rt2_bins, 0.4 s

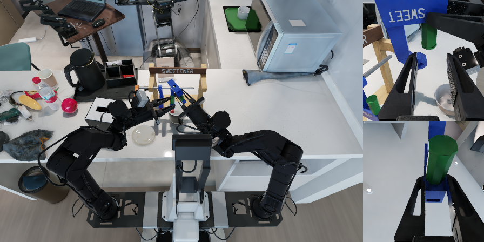R 305 27 352, 74 61 29, -51 78 -35, 21. L 297 65 311, 40 -91 12, -91 -41 -3, 30. Camera -172 32 904, 55 -2 -84, -1 -100 1

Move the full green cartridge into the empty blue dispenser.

0 128 128 128 128 128 128 255 130 125 129 128 126 125 182
